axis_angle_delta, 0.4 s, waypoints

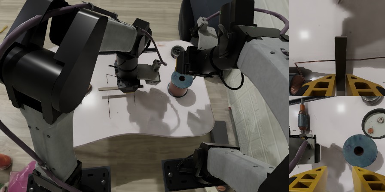R 271 -161 171, 42 29 -86, 1 -95 -31, 29. L 292 3 42, 0 0 -100, -100 -1 0, 10. Camera -28 9 646, 42 -8 -91, -10 -99 4

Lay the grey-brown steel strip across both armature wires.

right position: 0.0 0.0 0.0; rotation: 0.63 -0.64 0.44 0.1; gripper: 3.0
left position: -1.5 0.2 -2.3; rotation: 0.38 0.92 0.04 1.2; gripper: 0.0
